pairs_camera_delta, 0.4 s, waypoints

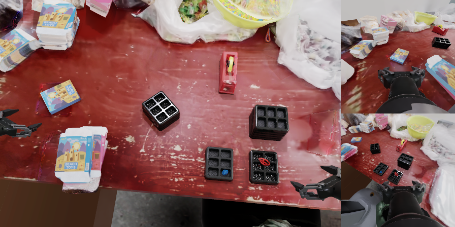R 380 171 859, -24 -11 96, 91 -37 19, 101. L -481 10 1044, 37 -29 88, 87 45 -22, 102. Camera 1010, 0 -44 -90

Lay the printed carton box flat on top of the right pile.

R: position x=+0 y=+0 z=-1 rotation rx=-0.1 ry=+0.1 rz=+0.0 grip=+1 | L: position x=-41 y=-18 z=+38 rotation rx=+1.7 ry=+0.2 rz=-1.8 grip=+1
